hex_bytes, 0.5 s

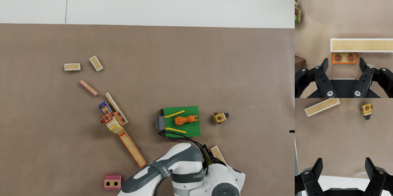R 445 557 -55, 0 100 1, -10 -1 100, 79. L 282 831 -135, 23 97 11, 44 0 -90, 76. Camera 864, 2 99 15, 100 -2 0

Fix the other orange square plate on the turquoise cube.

8048007FF8008008001977FF8018A980080080021E
